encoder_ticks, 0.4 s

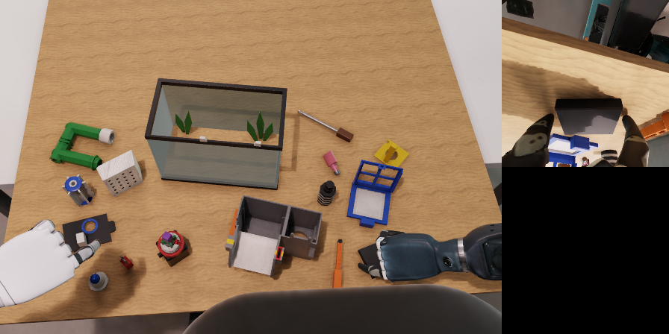R joints -63 -67 104 -8 -77 -8 -28, 345 -223 21, 48 16 -86, -31 95 0, 67, tips 12 79 176, 12 159 181, -3 97 122, -22 100 124, -41 101 123. L joints -75 102 -101 -37 44 0 20, 320 273 220, 53 -15 -83, 30 -89 35, 45, tips -10 91 176, -11 150 186, 4 98 123, 23 100 124, 41 103 123. Camera 109 34 886, 45 -2 -89, -5 -100 0
1332,1289,3232,1952,1174,1962,1732,67,12,79,176,12,159,181,-3,97,122,-22,100,124,-41,101,123,1194,3207,903,1628,2546,2044,2276,45,-10,91,176,-11,150,186,4,98,123,23,100,124,41,103,123

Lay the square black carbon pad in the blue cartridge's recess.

1327,1291,3241,1952,1176,1968,1730,69,12,80,176,12,158,181,-3,97,122,-22,100,124,-41,101,123,1194,3207,903,1628,2546,2044,2276,49,-10,91,176,-11,149,186,4,98,123,23,100,124,41,103,123
